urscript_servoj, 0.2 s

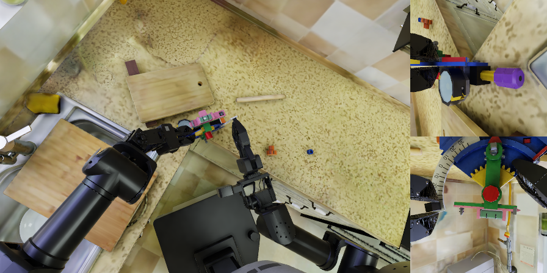R joints 16 -21 36 -116 84 43 -7, 456 -167 151, 100 -5 6, -6 1 100, 16. L joints -73 37 -90 -88 -133 -24 37, 481 -29 84, 2 -70 -71, 100 2 0, 6. Camera 363 79 799, 13 -20 -97, -36 -92 14
servoj([0.2806, -0.3627, 0.6324, -2.0274, 1.4732, 0.7494, -0.1159]) # right
rq_move(212) # right
servoj([-1.2799, 0.6450, -1.5691, -1.5334, -2.3164, -0.4228, 0.6409]) # left
rq_move(238) # left

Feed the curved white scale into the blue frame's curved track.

servoj([0.2633, -0.3746, 0.6581, -2.0081, 1.5692, 0.7633, -0.0612]) # right
rq_move(255) # right
servoj([-1.2808, 0.6415, -1.5719, -1.5349, -2.3160, -0.4310, 0.6403]) # left
rq_move(255) # left
